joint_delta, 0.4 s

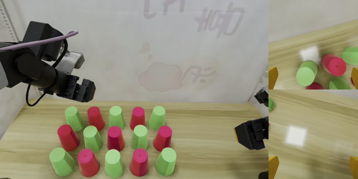R joints 13 27 44 -72 1 1, 134 -281 172, 56 12 -82, 21 -98 0, 91. L joints -19 68 56 -44 0 1, 292 213 173, 53 -18 -83, -33 -94 0, 93. Camera -84 56 544, 70 -6 -71, -6 -100 2

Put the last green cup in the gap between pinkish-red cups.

done
